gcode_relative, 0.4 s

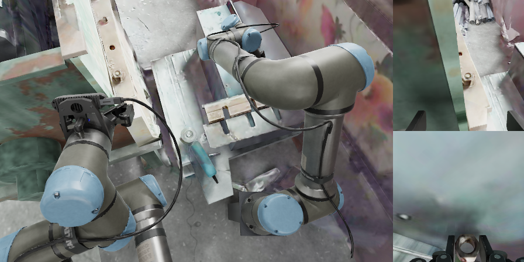R 618 -348 23, -23 -63 -74, 91 -42 7, 30. L 264 210 413, 80 19 -57, 16 -98 -9, 88. Camera 13 -16 911, 34 -1 -94, 0 -100 2

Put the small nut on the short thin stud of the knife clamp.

T1 G91 G1 X0.4 Y0.0 Z15.7 A0.0 B0.0 C-0.1 S0.0
